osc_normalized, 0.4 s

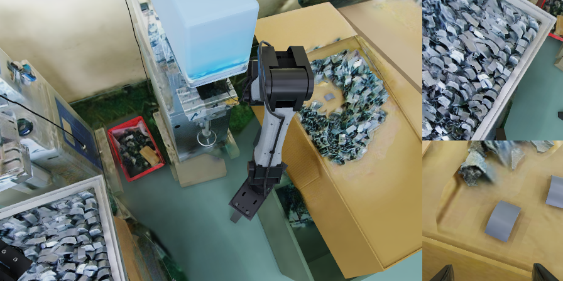R 144 -576 -15, -17 -79 -59, -98 20 1, 46. L 270 271 296, 44 0 -90, 1 -100 0, 98. Camera 0 22 808, 23 -32 -92, -79 -61 1

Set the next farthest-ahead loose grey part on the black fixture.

[0.005, -0.062, -0.039, 0.015, 0.018, -0.019, 0.06, 0.000, 0.000, 0.000, 0.000, 0.000, 0.000, -1.00]
